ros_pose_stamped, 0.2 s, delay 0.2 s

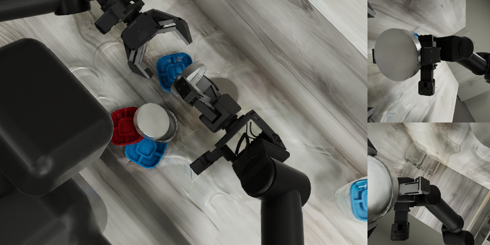R 325 5 207, -1 100 -1, -50 0 86, 85. L 326 46 195, -1 -97 -23, -86 12 -49, 107. Camera 145 -180 1201, 11 12 -99, 74 -68 0
right_pose: {position: {x: 0.3251, y: 0.0053, z: 0.2068}, orientation: {x: -0.188, y: 0.684, z: 0.681, w: 0.182}}
right_gripper: {position: 0.0852}
left_pose: {position: {x: 0.3265, y: 0.0458, z: 0.1946}, orientation: {x: 0.389, y: -0.682, z: 0.536, w: 0.310}}
left_gripper: {position: 0.1066}

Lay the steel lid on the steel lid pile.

right_pose: {position: {x: 0.3255, y: 0.0061, z: 0.2070}, orientation: {x: -0.187, y: 0.685, z: 0.681, w: 0.180}}
right_gripper: {position: 0.0747}
left_pose: {position: {x: 0.3244, y: 0.0382, z: 0.2028}, orientation: {x: 0.373, y: -0.648, z: 0.574, w: 0.333}}
